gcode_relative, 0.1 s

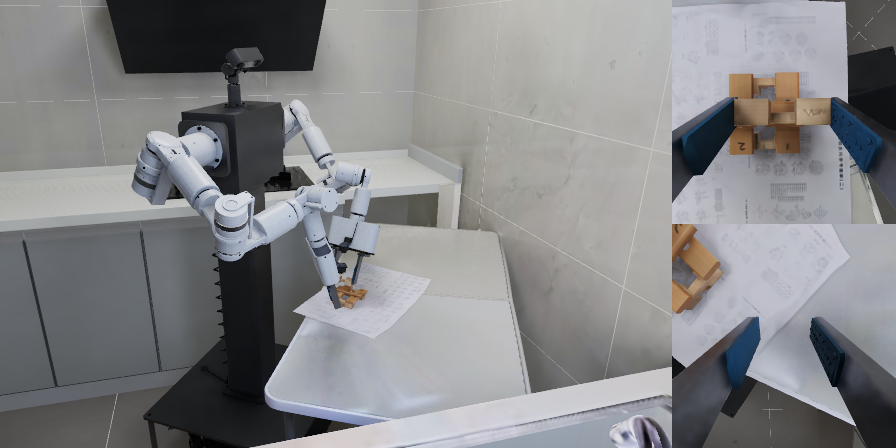R 409 -219 87, 21 14 -97, 55 -84 0, 41. L 378 -57 79, -9 -40 -91, -98 21 1, 69. Camera 846 -1413 778, -32 88 -34, 94 34 0

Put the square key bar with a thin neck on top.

T1 G91 G1 X0.0 Y0.0 Z0.0 A0.0 B0.0 C0.0 S40.0
T2 G91 G1 X0.0 Y-0.1 Z-2.5 A0.0 B0.0 C0.0 S56.5
